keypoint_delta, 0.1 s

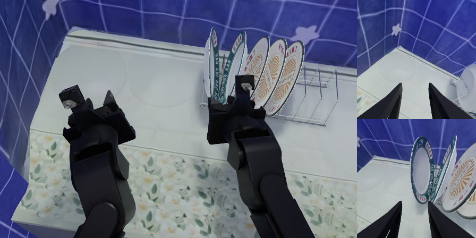R 83 659 391, -25 45 86, 97 17 19, 38. L -140 596 356, -14 32 94, 93 -27 23, 38. Camera 811, 0 88 47, 100 0 0

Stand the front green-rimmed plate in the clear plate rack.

R499466475496499499505499501 L500500500504499501496501499
